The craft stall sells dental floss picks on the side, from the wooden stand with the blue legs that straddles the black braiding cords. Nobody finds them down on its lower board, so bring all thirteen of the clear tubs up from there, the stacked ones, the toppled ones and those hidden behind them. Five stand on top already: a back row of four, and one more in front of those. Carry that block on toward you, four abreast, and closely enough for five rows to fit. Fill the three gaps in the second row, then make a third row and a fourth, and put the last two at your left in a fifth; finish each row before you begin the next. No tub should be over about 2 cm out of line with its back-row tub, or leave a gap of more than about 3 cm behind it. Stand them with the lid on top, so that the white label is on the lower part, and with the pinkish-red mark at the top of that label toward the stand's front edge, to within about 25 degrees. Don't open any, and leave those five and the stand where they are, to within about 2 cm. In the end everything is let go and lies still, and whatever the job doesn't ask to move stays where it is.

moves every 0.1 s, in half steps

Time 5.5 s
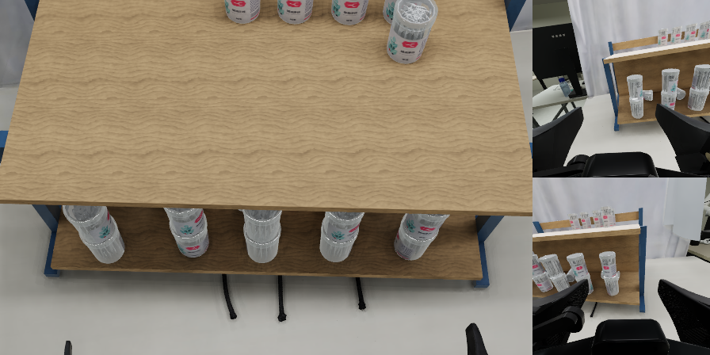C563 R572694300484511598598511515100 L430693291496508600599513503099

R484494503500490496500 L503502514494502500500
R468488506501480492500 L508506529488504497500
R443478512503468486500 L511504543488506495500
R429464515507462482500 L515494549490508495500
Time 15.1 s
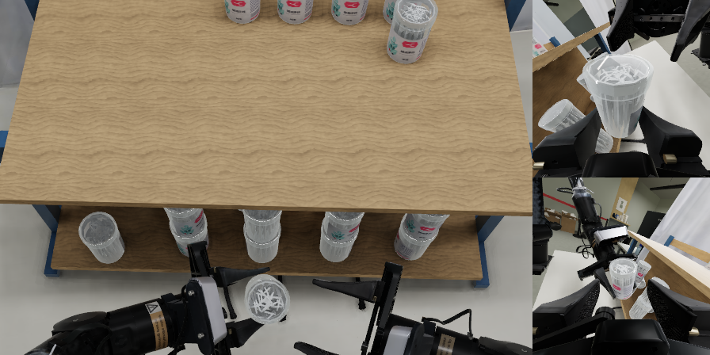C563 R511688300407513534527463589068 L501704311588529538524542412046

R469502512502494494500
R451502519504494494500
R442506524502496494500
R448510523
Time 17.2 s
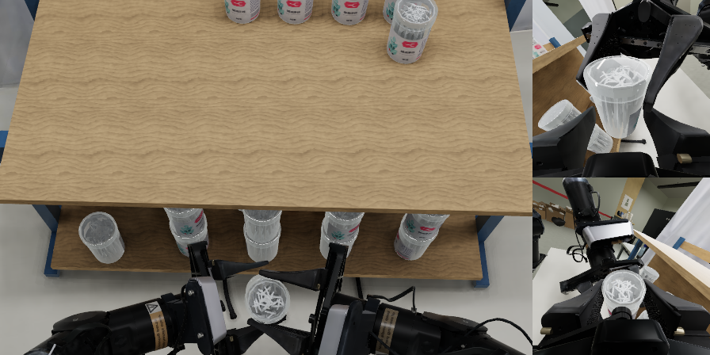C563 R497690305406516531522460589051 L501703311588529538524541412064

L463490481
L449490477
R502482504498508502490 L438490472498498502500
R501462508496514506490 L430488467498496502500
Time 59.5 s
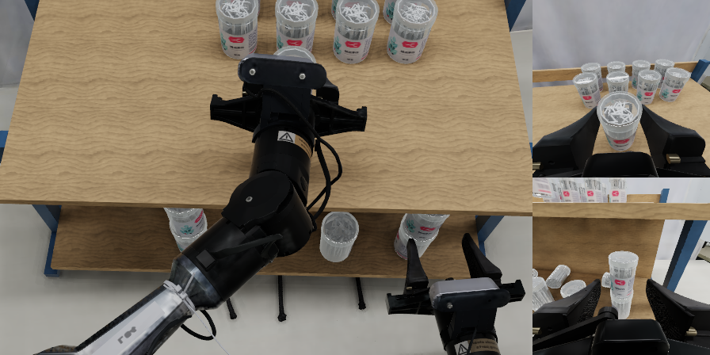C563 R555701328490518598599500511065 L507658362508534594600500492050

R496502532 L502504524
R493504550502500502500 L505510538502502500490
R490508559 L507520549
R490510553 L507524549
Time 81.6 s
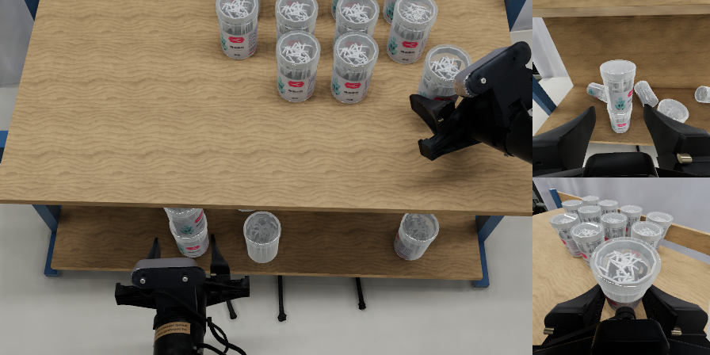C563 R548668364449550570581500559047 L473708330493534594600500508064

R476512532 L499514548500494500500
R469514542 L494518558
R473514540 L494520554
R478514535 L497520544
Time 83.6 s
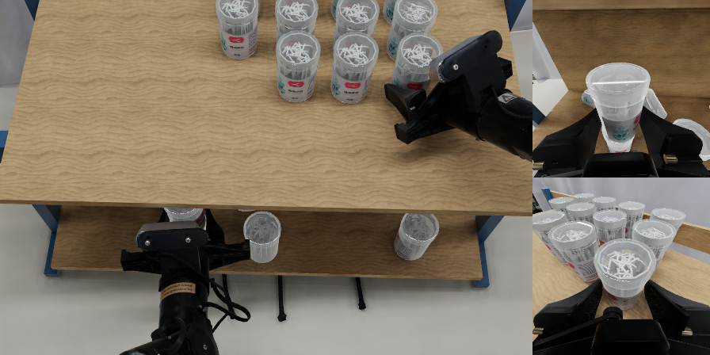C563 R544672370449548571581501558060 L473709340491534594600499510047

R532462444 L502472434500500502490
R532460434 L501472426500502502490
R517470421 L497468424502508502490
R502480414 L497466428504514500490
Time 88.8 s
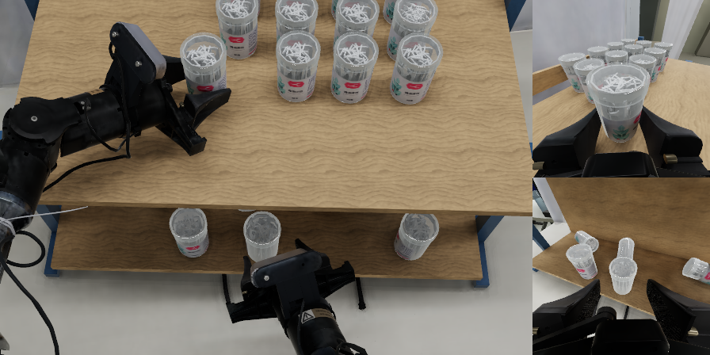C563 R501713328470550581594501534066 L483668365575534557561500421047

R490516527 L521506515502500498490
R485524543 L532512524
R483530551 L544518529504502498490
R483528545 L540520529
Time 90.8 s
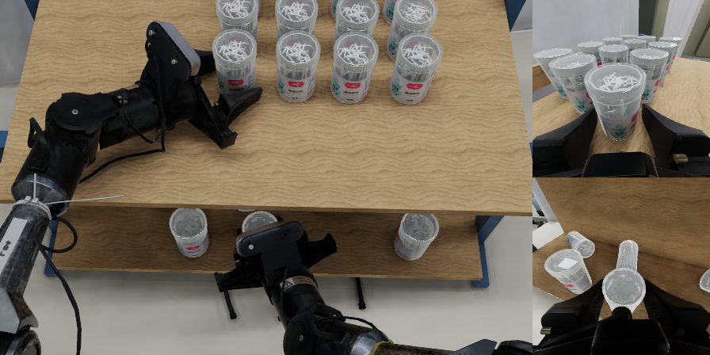C563 R497720340470550581594501534051 L492674371576533557560500420059

R519464457 L460478467
R522458441502498498490 L451472457500502502500
R524452435504494496490 L448470444500504504500
R524440439511484493490 L463472431503510508500
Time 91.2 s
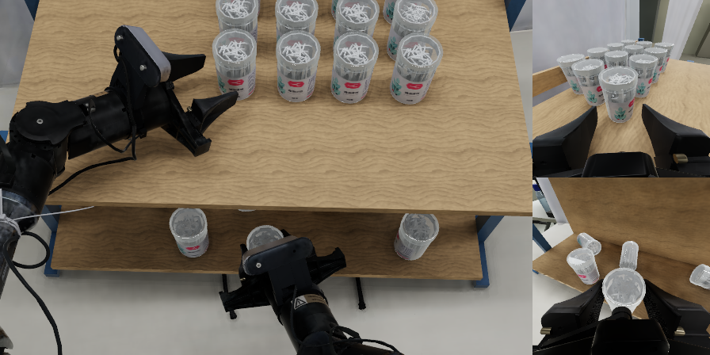C563 R498714332468550580593501537051 L484669366575532558561501421059

R522432447517474491490 L475482422507514513500
R515428455521466487490 L490488417511516517500
R507430456523460488490 L496492416513518519500
R503432458523456486490 L500494414515520521508
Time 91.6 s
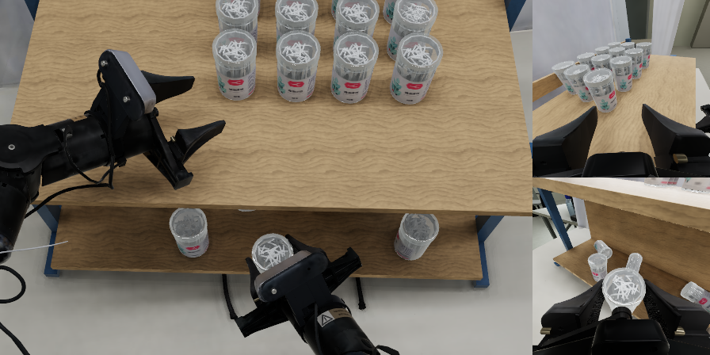C563 R500700323454543578584492554051 L482664353577534555554511417061

R503432462523454486490 L500494414515520521508
R502434464523454484490 L502496414515520521500
R502434464523454484490 L504498414515520521500
R503434462521456483490 L506498414515520521500
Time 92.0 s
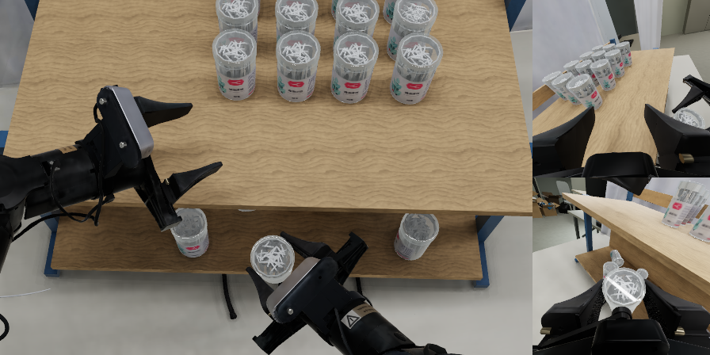C563 R500689318438538568567480572051 L482662340578536551545524414066

R503434460521456483490 L506498414515520521500
R501428460521454483490 L508500412515520519500
R501420460521454483490 L508500410515520519500
R501418458521454485490 L508502412515520519500
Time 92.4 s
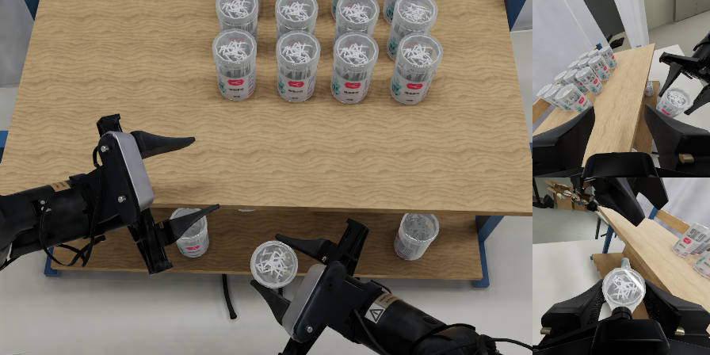C563 R500678312426539555544466583051 L482660327579539548534537414066

R499418454521454487490 L508502412515520519500
R497418452523454489490 L510502412515520519500
R497418450523456491490 L512502413515520519500
R499426454524460494490 L515502419515520519500
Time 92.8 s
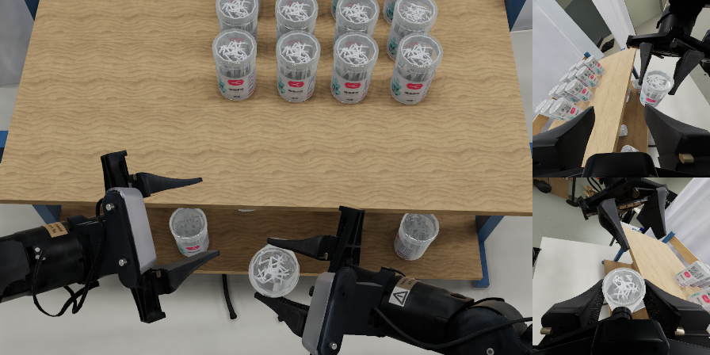C563 R500666305417539539519454587051 L484658314580541544522549415066

R499436460522464497490 L515504429513518517500
R498448466518472499490 L514506443509514515500
R498456472514478501490 L513506455507512511500
R500462476510482503490 L512508465505510508500
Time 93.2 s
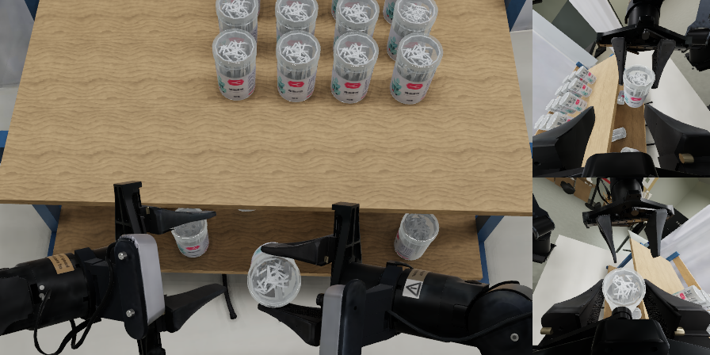C563 R500660301412539529504446584051 L487656305581542541512556418066

R499466480508486503490 L512508471503508508500
R499468482508488505490 L510506477504506506500
R499474486506492504490 L505506486502502506500
R499476488504492504490 L505504490502502504500
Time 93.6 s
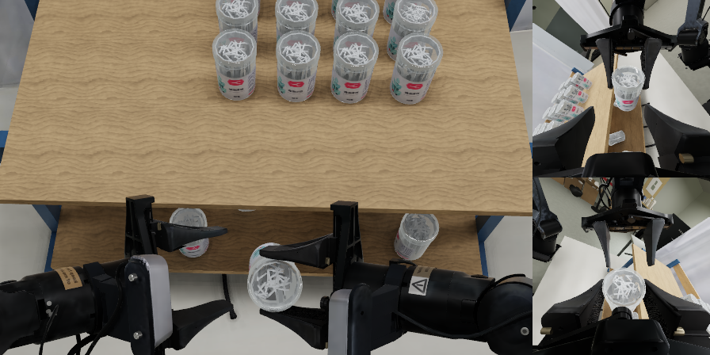C563 R500657299411538525499443582051 L489656302582543538507558419066

R499476488504492504490 L505504490
R499476488506492504490 L507502488504502504500
R499478488504492504490 L507502490
R499482492502494504490 L502502494
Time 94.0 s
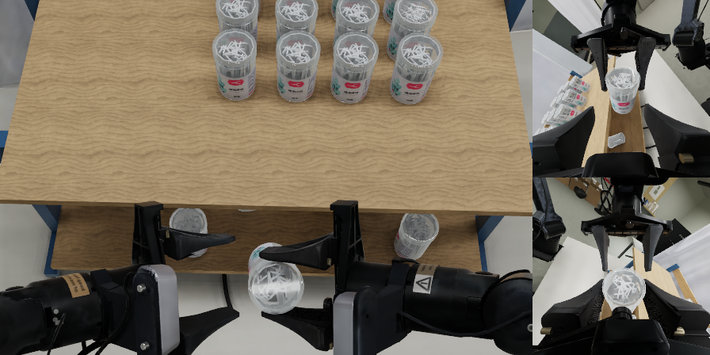C563 R500655298410538522495441581051 L491656300582544537505559420066

R496486494502496504490
R496488496 L496504502
R496490496 L496504502
R496490496 L496504502
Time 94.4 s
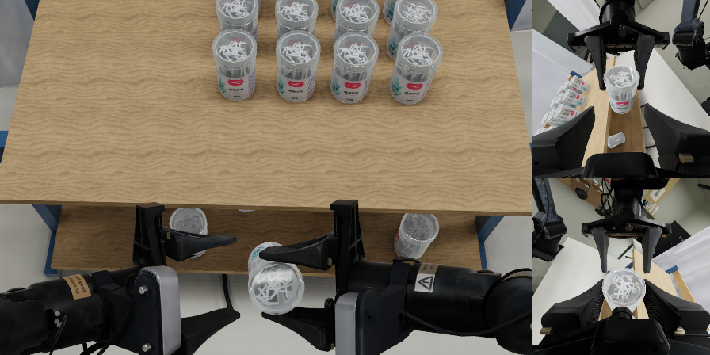C563 R500654298410537522495441580051 L491656299582544537505559420066

R498492496 L496502502
R498494498
R498496498
hold
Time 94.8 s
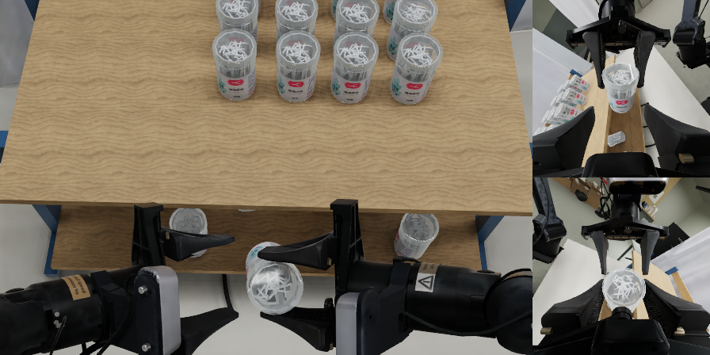C563 R499653297409536521495441580051 L491656300581544538505559420066

hold
hold
L514510505
L525518512
L539526519500500498500
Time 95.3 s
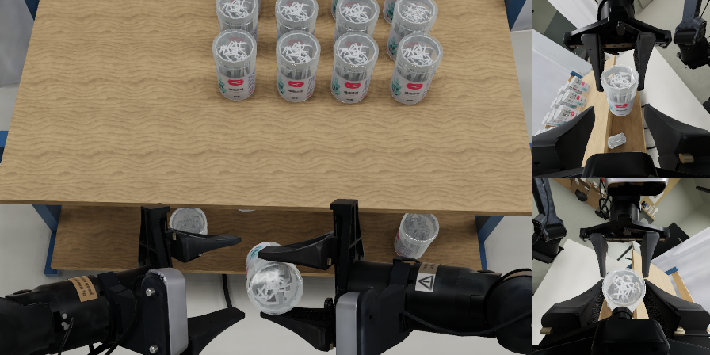C563 R499653297409536521495441580051 L493657300582544538505560420066

L548534527
L546532527
L541526523
L531520516
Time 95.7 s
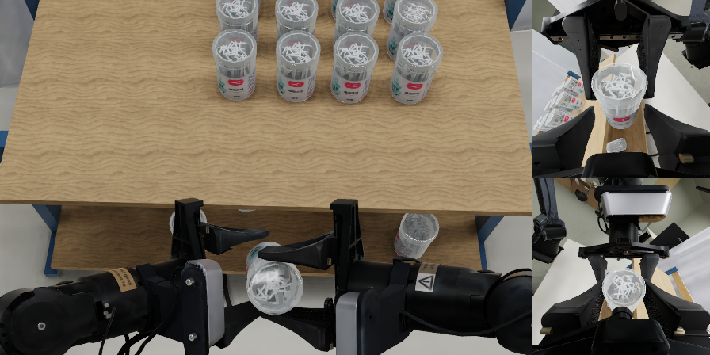C563 R499653297409536521495441580051 L500662304581544538505560420066

L527516514
L517512509
L512508505
L508504503
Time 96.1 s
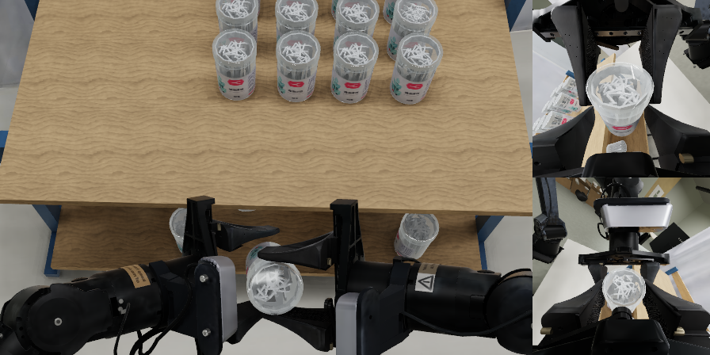C563 R499653297409536521495441580051 L502663305581544539505560421066

L506504500
L506504500
L506504502
L506504502498500500460
L504502500498500500460
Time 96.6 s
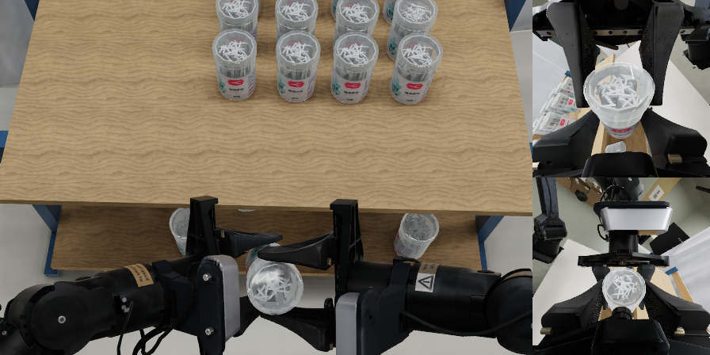C563 R499653297409536521495441580051 L502663305581544538505560420050

L502500500500500500460
L500500500500500500460
R502500500500500500515 L500500500500500500460
R504500498500500500515 L500500500500500500460
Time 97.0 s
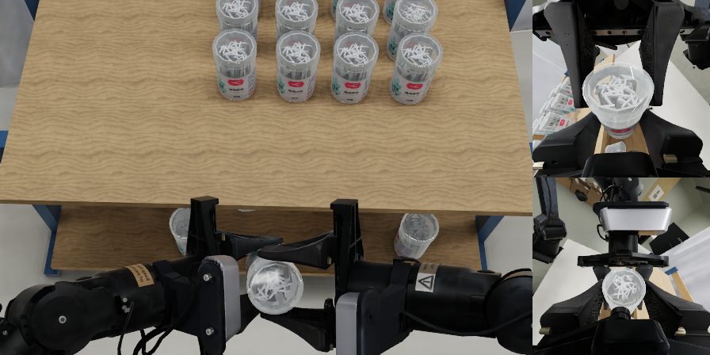C563 R499653297409536522496441580058 L503664305582544538505560420047

R512496497500500500512
R520492493
R537490490
R547488485
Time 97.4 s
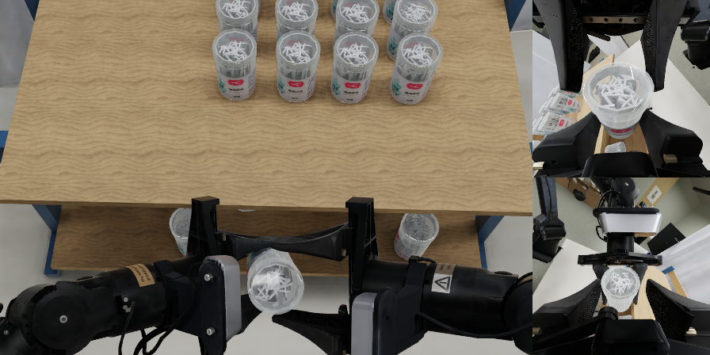C563 R503651297409535523497440580065 L503664305581544538505560420047

R559488480496498498500 L489494507496490498490
R570488479494500498500 L477492514492482495490
R542520495486510497500 L466488524486472493490
R513552511478520497500 L460484527486466493490
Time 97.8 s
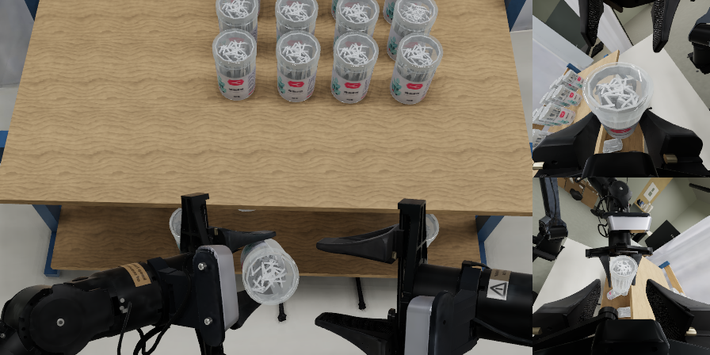C563 R512649296410535526501443582065 L500663307579545542514554417047

R486576525474528496500 L460482535487462491490
R476586536474532494500 L461480541487460491490
R469584542478532497500 L465478544487460489490
R467588544478532497500 L467476546489458489490
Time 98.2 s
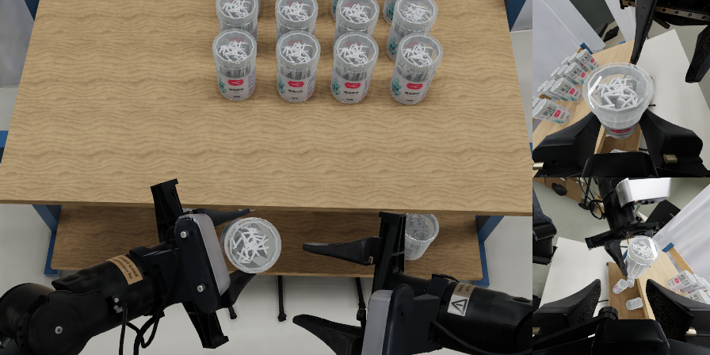C563 R508659300415539535514453587065 L495662313570546554535544417047

R465590544478530497500 L471478548489460489490
R465592544478530497500 L473480550489460489490
R465590542482528499500 L477484551489462487490
R465590540482528499500 L479486551489462487490
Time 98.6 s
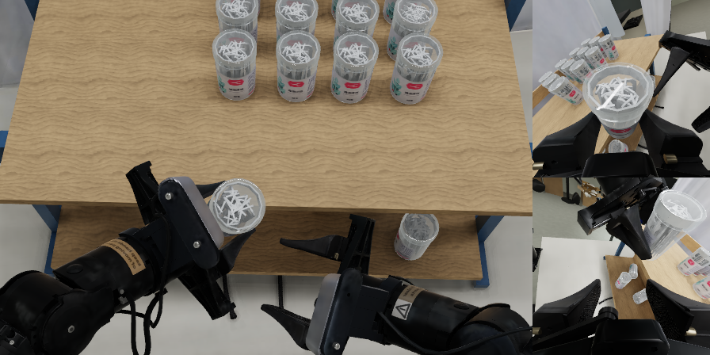C563 R501672306421544543529464589065 L491661320559548565555535424047

R465590538484526501500 L481486549489462487490
R466590536486526501500 L481486549489462487490
R468590536486524503500 L483488549491460485490
R468588536486524505500 L487492547491460485490
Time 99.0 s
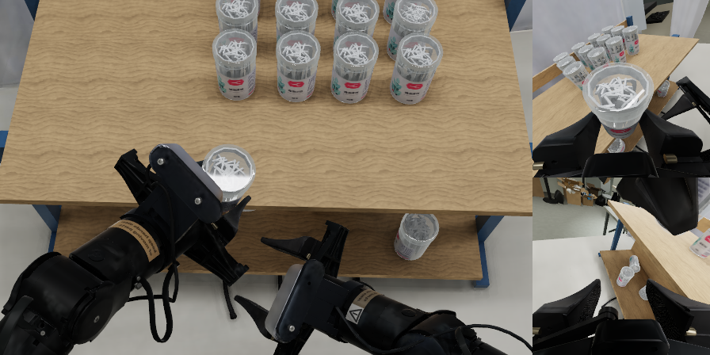C563 R495684312427546550542472586065 L489661328547550572573523436047

R470588536488522505500 L491498545493460485490
R470588536487522507500 L493500546493462487490
R470586536487520507500 L495504544495462488490
R468584536487520507500 L495506542495460488490
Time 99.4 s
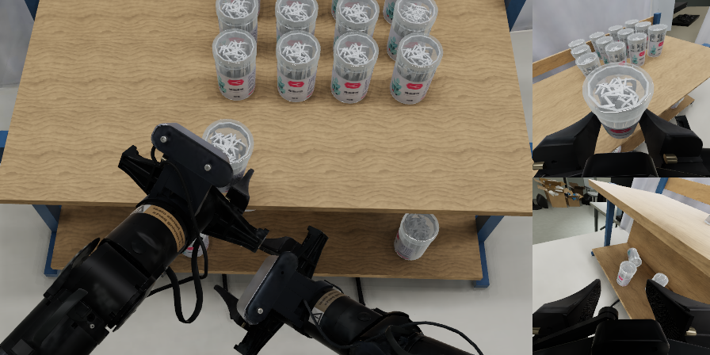C563 R490695317431546556553480582065 L489662334537551578585515450047

R469582540487520507500 L495510540495458488490
R469576542487520507500 L495510540497458488490
R469566544487518509500 L493508538499460488490
R471556540489516509500 L494506534501464490490
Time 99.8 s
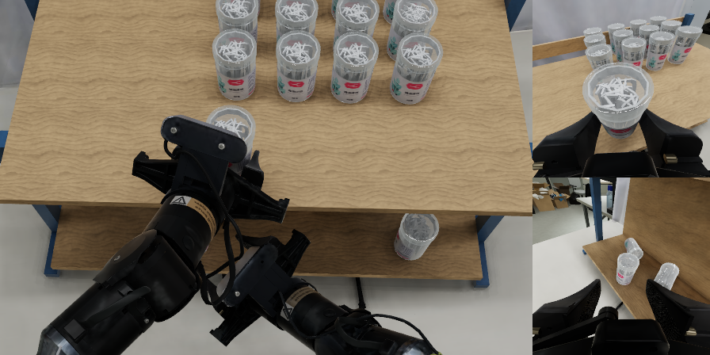C563 R484709324436548560564491576065 L490667341521552583596505473047

R478546533491512507500 L492502526502470494490
R482538527494510504500 L491498521502476496490
R484532523496508502500 L491496517504480496490
R489528521496506502500 L491494515504482498490
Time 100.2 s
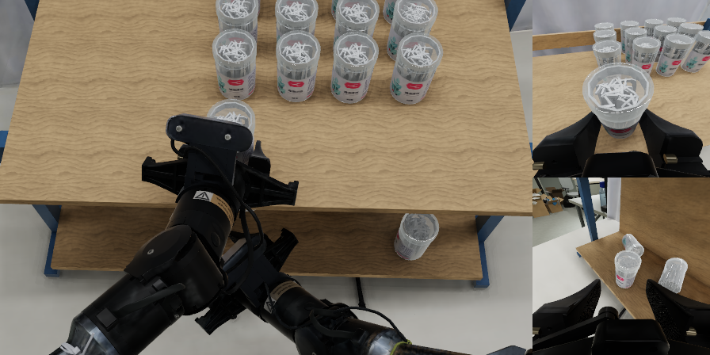C563 R481715328438549561569496573065 L490669344512552584599501485047

R493526520496506502500 L491494513504484500490
R497520512 L491492509504490502490
R499516514 L489490507504492502490
R499516514500502500500 L491488507506492502490
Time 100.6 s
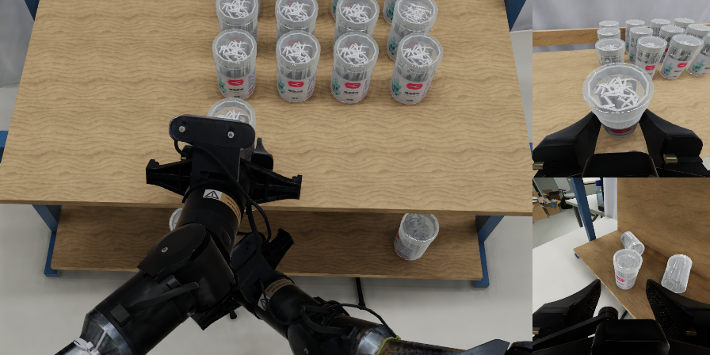C563 R479717329438549562570499571065 L490670345509552585599499490047

R497518518498504500500 L491488509506490502490
R497520518 L491490509506490502490
R499518516498502498500 L489490507504492502490
R503516510 L490488505504494502490
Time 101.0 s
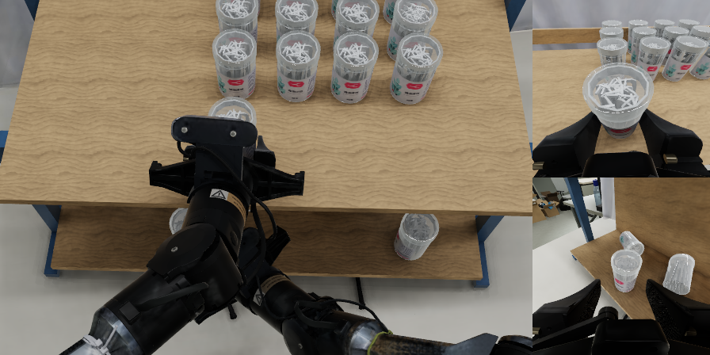C563 R478718331439549562572501570065 L491670345507552585600498493047

R504514506 L490486505504496502490
R504512504 L490486503504496504490
R504512504 L490486503504496504490
R504512504 L492490503504498504490
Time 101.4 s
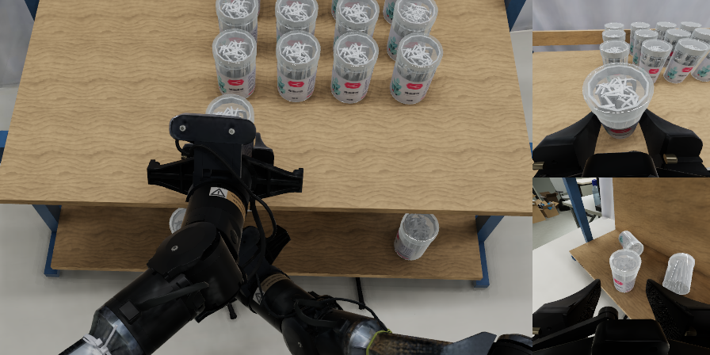C563 R478719332439549562572501569065 L490669346505551586600499495047

R504510502 L496494502
R502506502 L498496502
hold
hold
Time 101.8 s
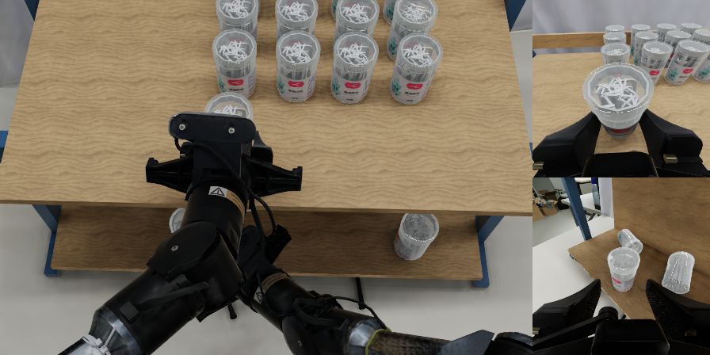C563 R479720332440550562572501569065 L490669346505550586600500495047

hold
hold
R491510509 L499502512
R481518519 L500506526
R470526532 L503512540
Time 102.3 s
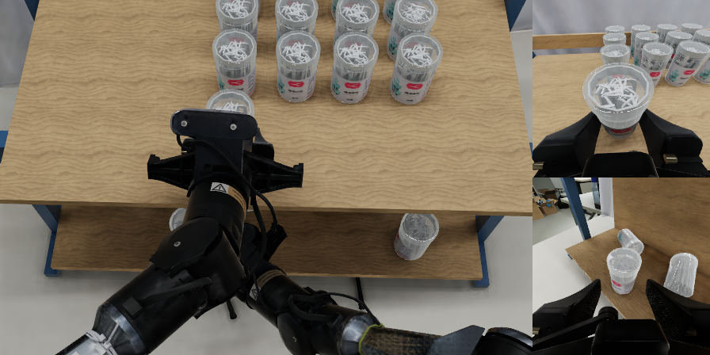C563 R477722335440550562572500570065 L490669348504550586600501495047

R463530538 L505518550
R468526534 L507520547
R474522528 L509520539
R481516521 L508520527
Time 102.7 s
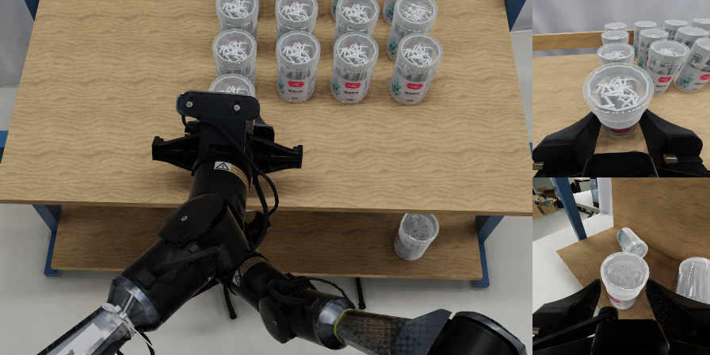C563 R471726340440550562572500570065 L490672355503550586600502496047

R483514515 L509520519
R489508507 L505514510
R496504502 L506508506
L502504504
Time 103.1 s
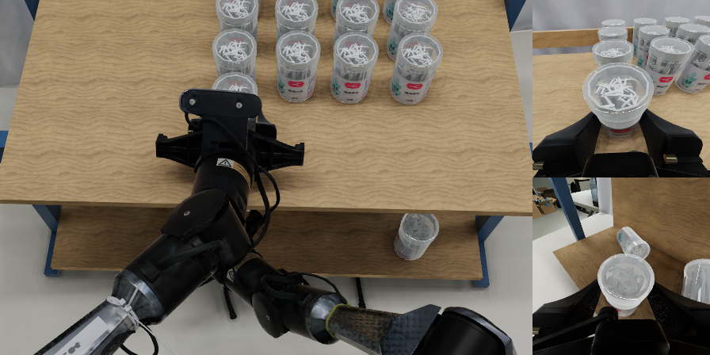C563 R470727342440550562572500570065 L490674356504550586600501495047

L502504502
L502506502
L502506502
R500500500500502502460 L502506502
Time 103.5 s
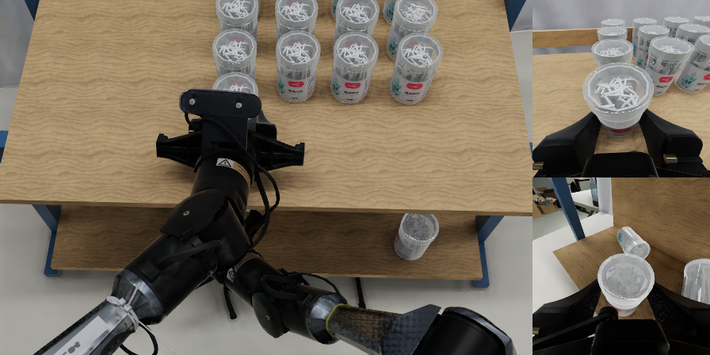C563 R470728342440550562572500570057 L491674357505550586600500495047

R500500500500502502460
R500498500500502502460 L500500498500500500514
R500496500500502502460 L500500498500500500514
R504488496500500500460 L499492490500500500511
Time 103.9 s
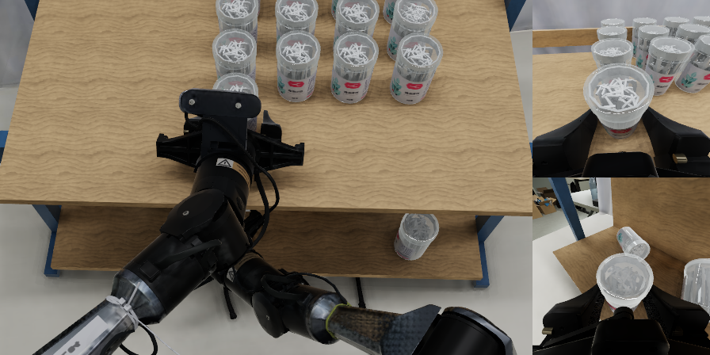C563 R470728342440550562572500570049 L491674357505550586600500494058

R509478491 L499488482
R519468479 L498478466
R530460468 L495470454
R539456455 L490464435
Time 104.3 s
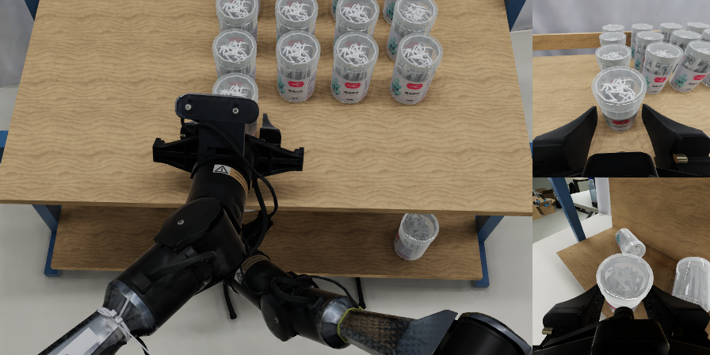C563 R474724339440551562573501569049 L490670352506549587600499494059

R546456445504500502490 L485464427
R544452437504496504490 L471476424496496500500
R542446439505496508490 L457488425492496499500
R540434447503494510490 L447504428490494497500
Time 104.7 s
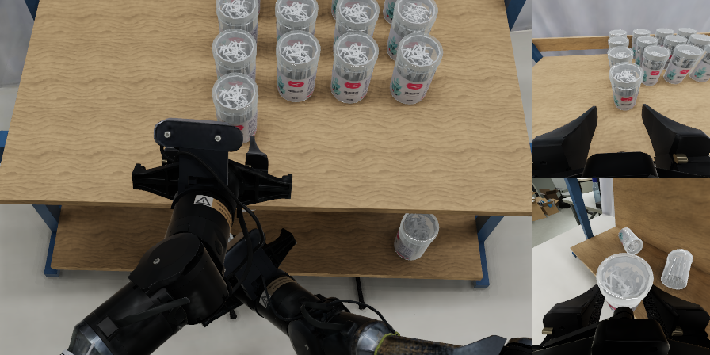C563 R481718329439550561572502570049 L486665341505550587600499494059

R537426452503492512490 L440514432490494495500
R535420456501492510490 L440526436490494495500
R537424458497490508490 L440530438490494495500
R539426462496492506490 L442538442490494495500
